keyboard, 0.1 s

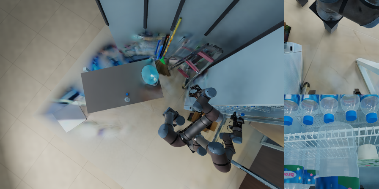R 1064 1282 -84, 38 36 85, -91 0 41, 53. L 504 1125 100, 1 100 0, -98 1 20, 50. Camera 1488, 0 99 10, 100 0 0

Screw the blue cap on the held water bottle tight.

R> d12 r1 w24 x39
